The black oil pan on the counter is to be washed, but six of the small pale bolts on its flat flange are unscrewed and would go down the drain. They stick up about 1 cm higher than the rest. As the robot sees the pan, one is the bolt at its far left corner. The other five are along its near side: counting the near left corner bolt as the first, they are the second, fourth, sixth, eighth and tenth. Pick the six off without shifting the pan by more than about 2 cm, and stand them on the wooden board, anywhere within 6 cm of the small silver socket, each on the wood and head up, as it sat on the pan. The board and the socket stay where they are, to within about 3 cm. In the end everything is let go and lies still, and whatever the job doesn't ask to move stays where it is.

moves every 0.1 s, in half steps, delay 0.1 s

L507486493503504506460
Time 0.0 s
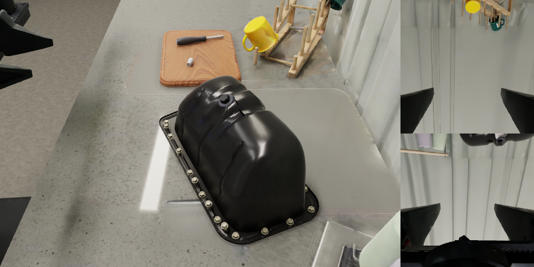C540 R450569362599511500499506600086 L441564484600507504496506600086

L514472483509510511460
L537452471516518518460
L558442459520526522469
L587446452522530524482
L605458448524534524494
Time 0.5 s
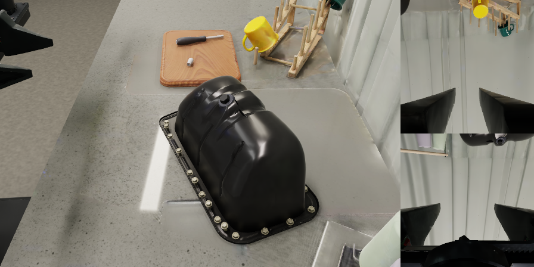C540 R450569362599511500499506600086 L449556479597523494507497600027

L616482445522534524500
L618500443520532520500
L616524445518530518500
L614536444517528516500
L608550444515528515500
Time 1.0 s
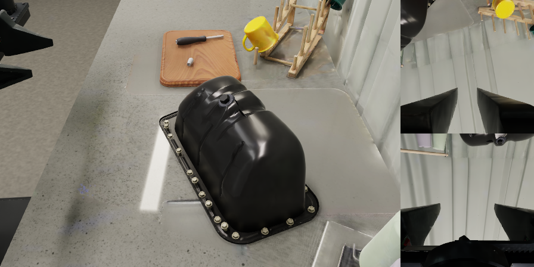C540 R450569362599511500499506600086 L475557467587544477532486594024

L604562443513528513500
L594574444511528513500
L588582444511526511500
L577592445509526511500
L571600444509524511500
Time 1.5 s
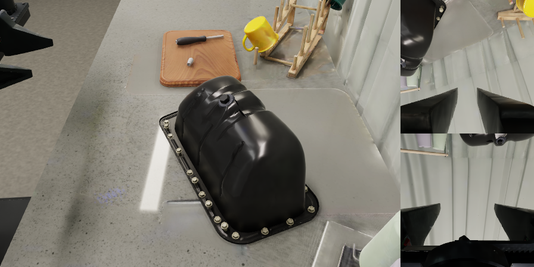C540 R450569362599511500499506600086 L497574455574557465552484584024

L561610447507524511500
L553614447507524511500
L543620448507524511500
L535624449505524511500
L523622452505522511500
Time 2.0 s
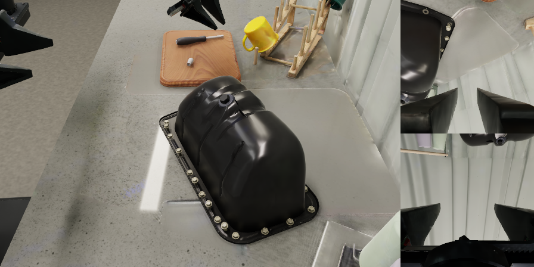C540 R450569362599511500499506600086 L510601445562566457567485573024

L516618457503520508500
L509598465503518506500
L503584470501514506500
L500558478502510504500
L498544484500508502500
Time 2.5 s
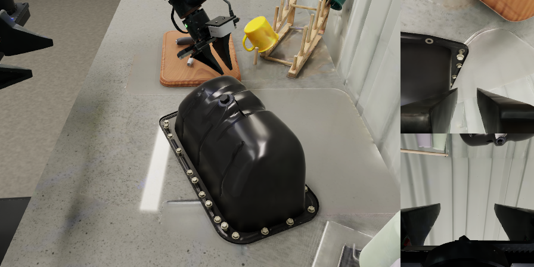C540 R450569362599511500499506600086 L513623438552571453576487564024

L497526490500506502500
L497518494
L495514493
L492516495
L492516495
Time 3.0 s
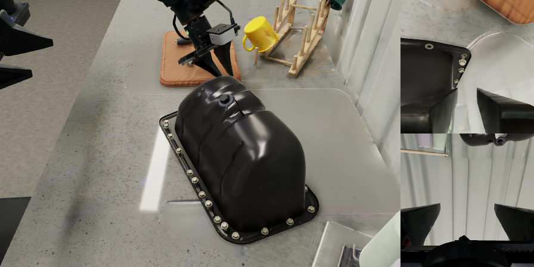C540 R450569362599511500499506600086 L513626437552571453577486563024

L492516495
L494512495
L496506496
hold
hold
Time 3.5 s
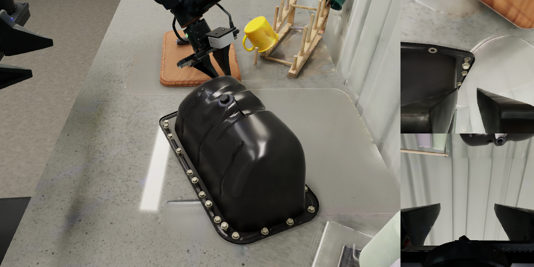C540 R450569362599511500499506600086 L512627436550572452578488562024

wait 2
L504516496
L511530491
L513542487500502500500
L515544485498504500500
L517542486
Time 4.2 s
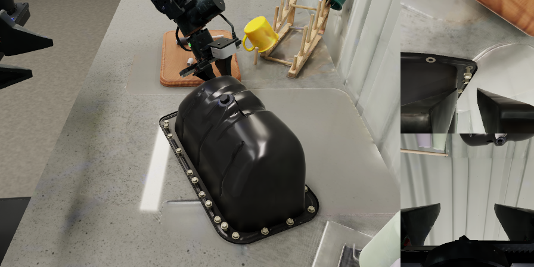C540 R450569362599511500499506600086 L514634435549572451578488561024

L517540486
L511524489
L507510495
L506500499
L506498501
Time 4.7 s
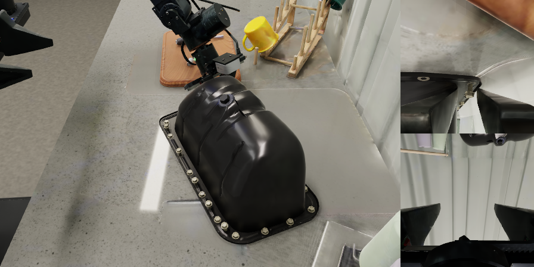C540 R450569362599511500499506600086 L516641432548572450579489560024

L504498500
L502498500
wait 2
L502500502500500500484
L502500500500500500484
L500500502500500502492
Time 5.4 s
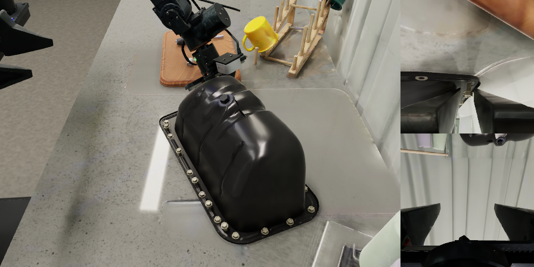C540 R450569362599511500499506600086 L517640432549572450579488560014

hold
hold
hold
L500500500500500500504
hold
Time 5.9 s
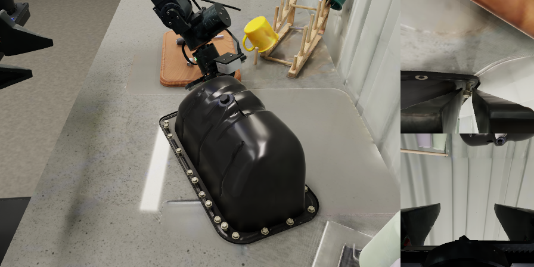C540 R450569362599511500499506600086 L516640432548572450579489560011

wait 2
L496490504
L491480505
L485454515
L480430522
L471430556498496498500
L458444582496492500500
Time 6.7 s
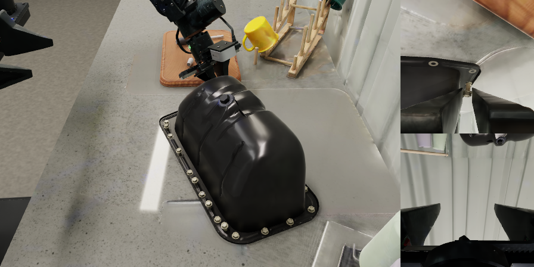C540 R450569362599511500499506600086 L512632435548572450579490560011

L454472606494484503500
L458484611491478505500
L460490609489472507500
L460490609487470507500
L460488609487470507500
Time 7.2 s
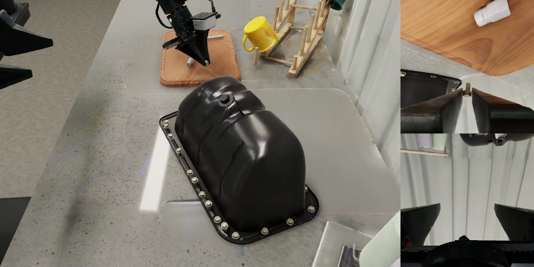C540 R450569362599511500499506600086 L500628460551573454568499573011

L459490611487470507500
L464492601491476505500
L467496591494484503500
L480514558496492500500
L491532527
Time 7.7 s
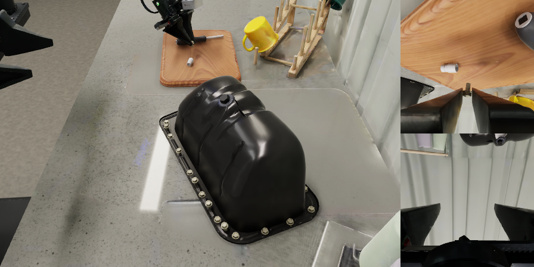C540 R450569362599511500499506600086 L492628485556573460550508586011

L500532504
L504520498
L508502499
L506496499
L504496498
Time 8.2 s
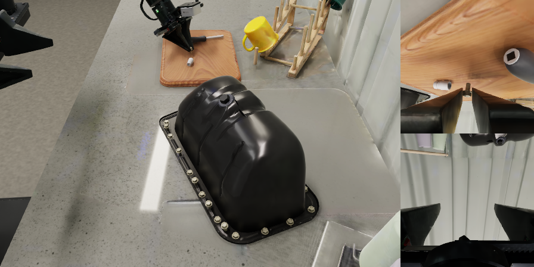C540 R450569362599511500499506600086 L491633487556573460550509586011

L504496500
L502496500
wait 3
L504504496
L509510495
L507514495
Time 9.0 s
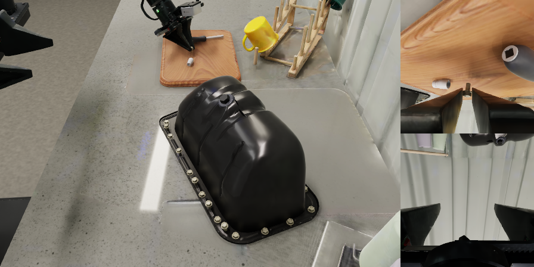C540 R450569362599511500499506600086 L492633487557572460551508586011

L500514498
L500510500
L502508500
L500506500
L500506500
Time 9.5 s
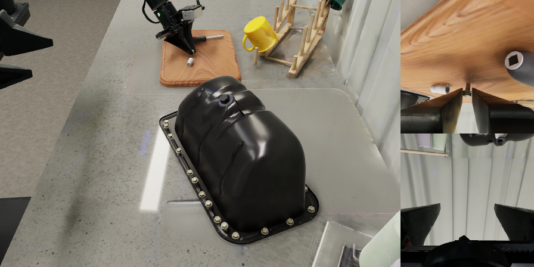C540 R450569362599511500499506600086 L493635486557572459551508585011

L500504500
hold
hold
hold
hold
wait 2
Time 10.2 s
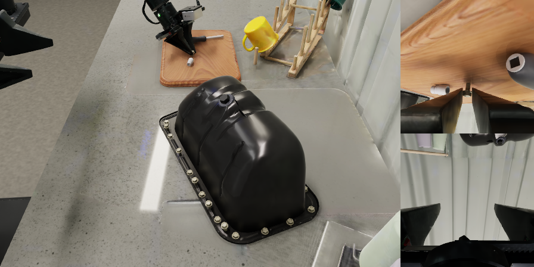C540 R450569362599512500499506600086 L493636486556572459551508586011

hold
R513500513501496508460 L500502502500500502514
R524498526503490514460 L500500500500500502512
R548496549502484518460 L498500500500500502507
R568498565502482522471
R581518580502482524483 L491482507
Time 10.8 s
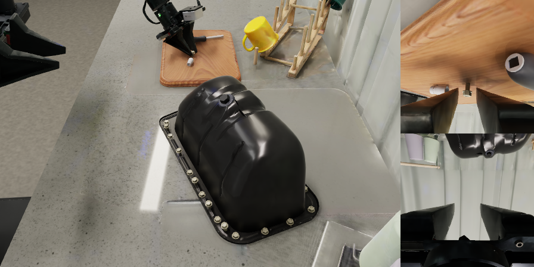C540 R455572369596527508490506599034 L493636486556572459551509586022

R587534582502482522494 L485464513
R577558584500484520500 L464440517502494500500
R568568585498486518500 L446426517504490500500
R557580582499486516500 L421434507508474503500
R547588577499488516500 L404446499510460503500
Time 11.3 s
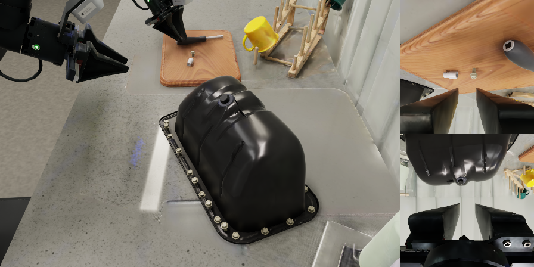C540 R471588389585549521474504597023 L484625488557574464546508588022

R531600571497488516500 L402456495510450501500
R522606568497490514500 L414454498509444495500
R511606559495492512500 L416452500505444488500
R503602553495492512500 L412450500503444484500
R498584538497494508500 L420454499501458486500
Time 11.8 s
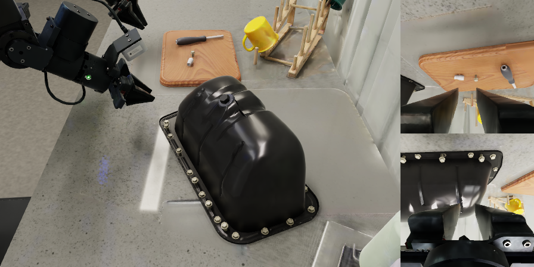C540 R476615405574562526464503593023 L460615485565576493510501600022

R493572528497496506500 L430460499501472488500
R494548518498498504500 L446472501501486494500
R495532512 L458482500500492498500
R500516504 L480490500
R500508500 L494496501
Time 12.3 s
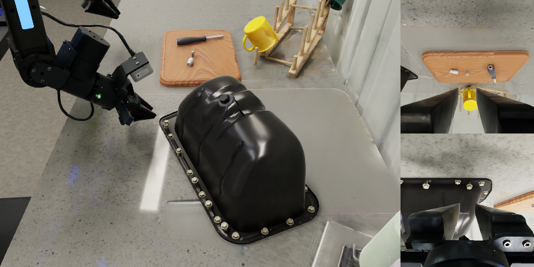C540 R474628410569567527461503592023 L447608484570571504494500600022

L502496502
L502494502
L504494502
L502498502
hold
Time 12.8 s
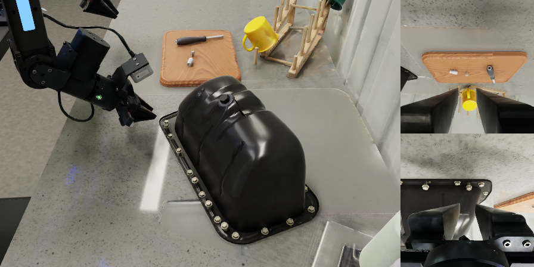C540 R474628410570566527461503592023 L446608484570571504494500600022

L502496500
hold
hold
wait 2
R508514505
R517528510
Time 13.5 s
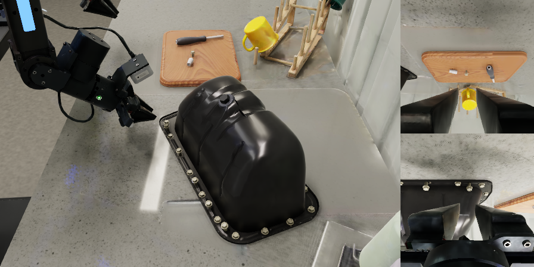C540 R474629410570566527461504592023 L446608484570571505493500600022

R521536514
R523538514500498500500
R525538512
R523538512
R515524507
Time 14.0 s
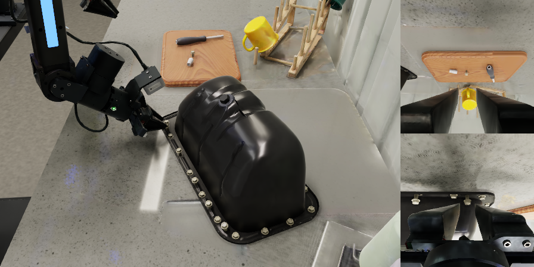C540 R480638414570567527461503592023 L446608484570571505493500600022

R508510503
hold
hold
hold
hold
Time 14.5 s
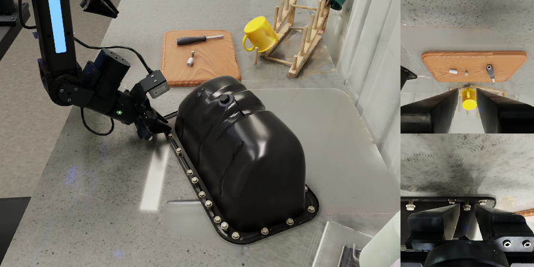C540 R481640414570566527461503592023 L446608484570571505493500600022

hold
hold
R498502500498498500484
R498502500498500500484
R500500500500500500493
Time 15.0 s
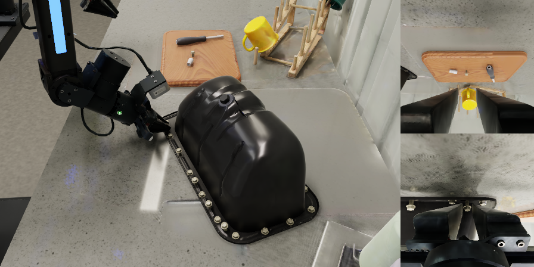C540 R481640414570567527460504592012 L446608484570571505493500600022

hold
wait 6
R494488497
R488474495
R480444496
R476422500
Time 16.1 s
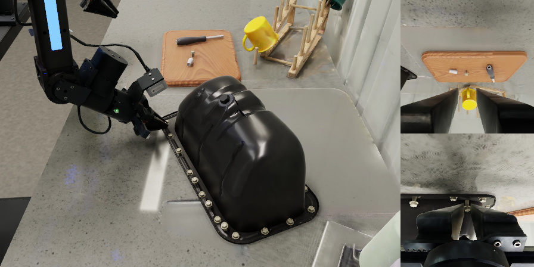C540 R480637413569567527460504592010 L446608484570571505493500600022

R501438550
R527466597
R541490624495494506500
R545504621493488507500
R544514615491472513500
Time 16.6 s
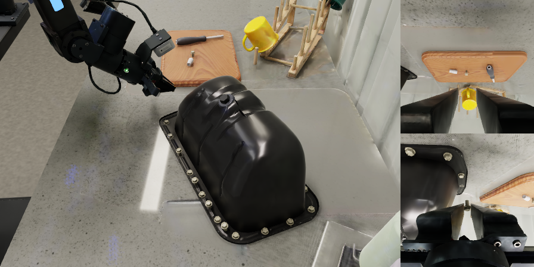C540 R485625434569565531456503590010 L446608484570571505493500600022

R544512615489456515500
R537510616486444517500
R534512612486440517500
R530516603486446517500
R527520599489454515500
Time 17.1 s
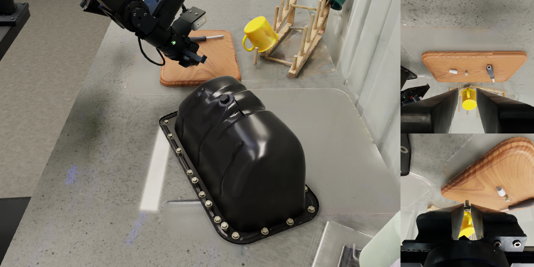C540 R498625462548573548427502569010 L446608484570571505493500600022

R519532574491470511500
R509544551491482507500
R498546526493492505500
R495534514496496504500
R499514506
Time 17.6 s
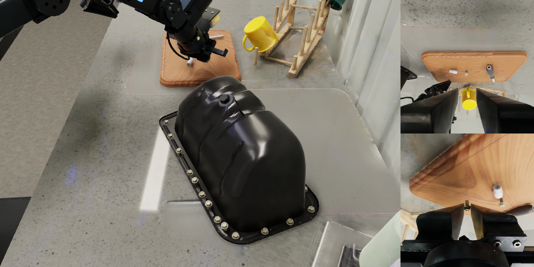C540 R503633476535578552417501555010 L446608484570571505493500600022

R500502504
hold
hold
R499508506
R501514510
R497516508
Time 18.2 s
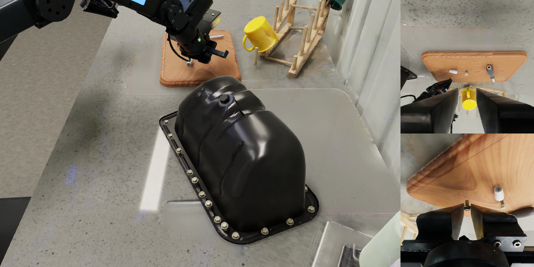C540 R504634477536578552417501555010 L446608484570571505493500600022

R496516504
R498510502
R500508502
R500506502
R498504502
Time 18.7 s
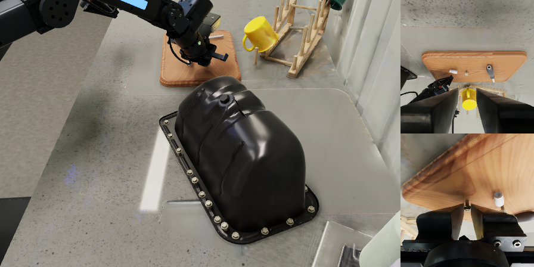C540 R503636477535578552416501555010 L446608484570571505493500600022

hold
hold
R498502502500500500514
R500502500500500500514
R500502500500500500508
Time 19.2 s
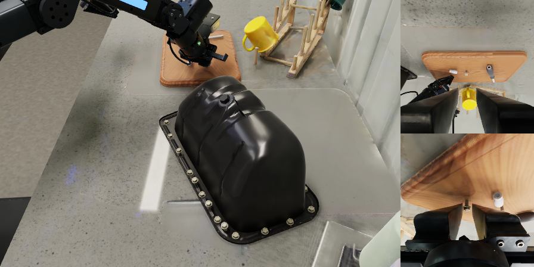C540 R503636478535578552416501555018 L446608484570571505493500600022

hold
hold
hold
R497480490
R490460481
R480436458502504498500
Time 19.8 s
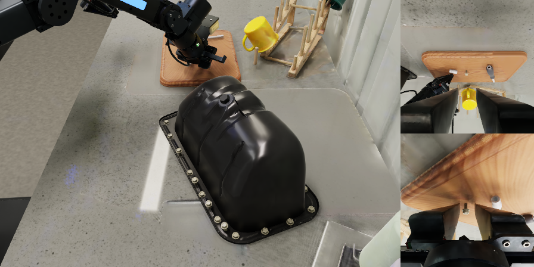C540 R501637476534579551416500555022 L446608484570571505493500600022

R472424439505508494500
R462446408505524492500
R456474387505538490500
R453490381505550488500
R456488385507558487500
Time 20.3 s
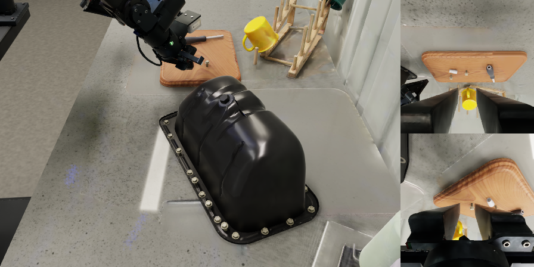C540 R490628456543578545426503567022 L446608484570571505493500600022

R466480392509562485500
R465480398509562485500
R464484396509562487500
R462486392507564487500
R465488382507564487500
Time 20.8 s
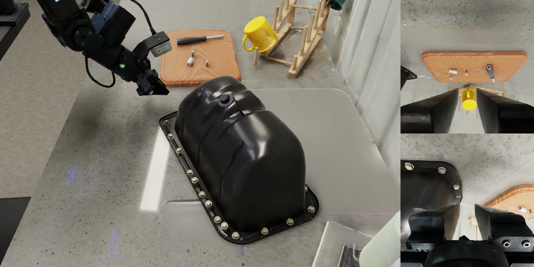C540 R478628430565573520465506593022 L446608484570571505493500600022

R464488372507562487500
R504492376505550488500
R543492386505542490500
R557502409505526492500
R543520430500514496500
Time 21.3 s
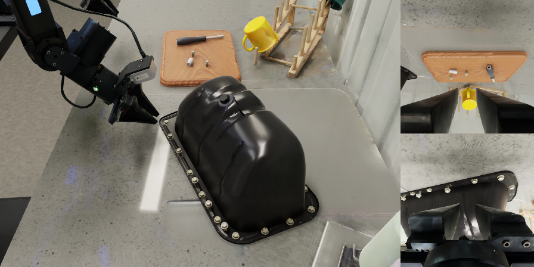C540 R478628403574568495504503600022 L446608484570571505493500600022

R528522458
R522512476
R513500491
R504496496
R500496498
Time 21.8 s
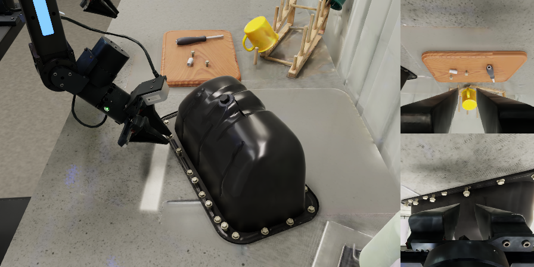C540 R484632395574567492508503600022 L446608484570571505493500600022

R500496498
R500496498
R500496498
R498498498
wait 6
R512514497
R524528496
R530542497
R530544501
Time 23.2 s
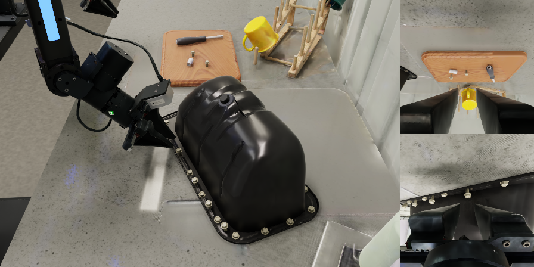C540 R486635394574566491509503600022 L446608484570571505493500600022

R520530502
R510516503
R504508504
R500506504
R500506502
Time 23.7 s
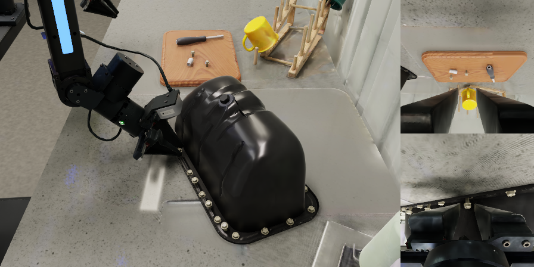C540 R490639394574566491509503600022 L446608484570571505493500600022

R500506502
R500506502
R500504502
R500502500500500500485
R500502500500500500485
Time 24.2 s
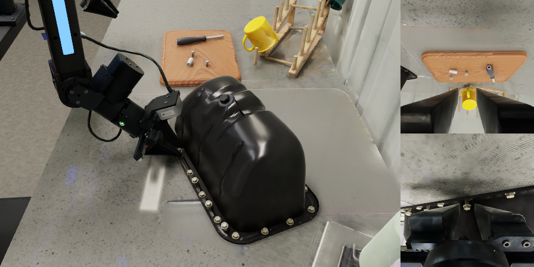C540 R490640394574567492508503600019 L446608484570571505493500600022

R500502500498500500493
hold
hold
hold
hold
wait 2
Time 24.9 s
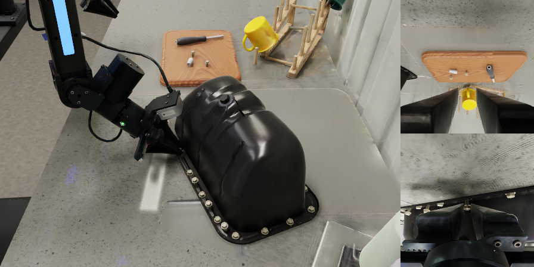C540 R490640394574566492508504600010 L446608484570571505493500600022

hold
hold
R492488499
R488478501
R476450504
R469428511
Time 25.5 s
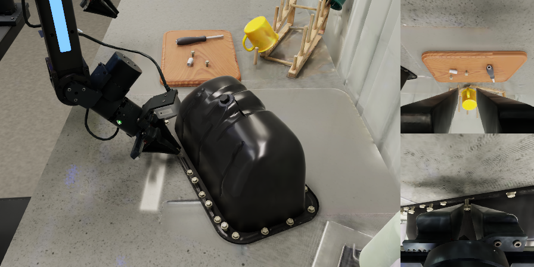C540 R488638394573567491508505600010 L446608484570571505493500600022

R450434543502496498500
R431452574502492500500
R446478607502478504500
R477490620501470506500
R509494621503458508500
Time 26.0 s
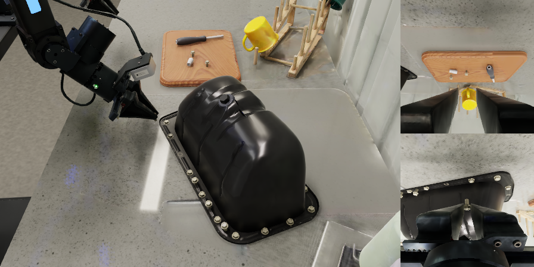C540 R476627410574568499497505600010 L446608484570571505493500600022

R521498618501450510500
R526502611501444510500
R528502605499442510500
R532502605499442510500
R537500602499442510500
